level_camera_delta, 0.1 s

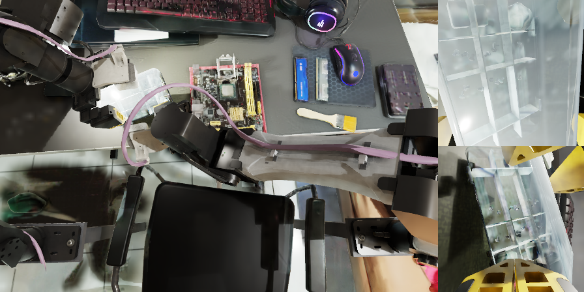R -126 477 220, -60 47 65, -10 -85 52, 0. L -222 471 250, 37 92 7, 19 0 -98, 94. Camera 559, 1 96 28, 100 -1 0

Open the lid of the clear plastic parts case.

R502507498502501499500 L504505505486504502482
